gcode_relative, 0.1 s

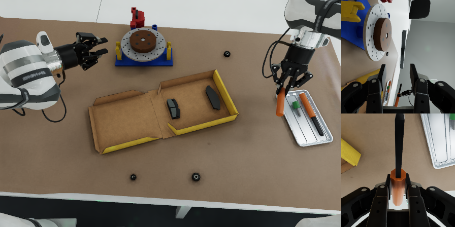R 487 -385 145, -47 11 -87, -21 -98 -1, 23. L 609 243 191, 64 -73 -23, 21 -12 97, 42. Camera -9 7 837, 49 -1 -87, 4 -100 4

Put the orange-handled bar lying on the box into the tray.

T1 G91 G1 X-3.5 Y-11.4 Z-1.8 A-0.1 B-0.1 C2.7 S0.0
T2 G91 G1 X3.5 Y0.8 Z-7.8 A-0.7 B-1.2 C-0.6 S42.0
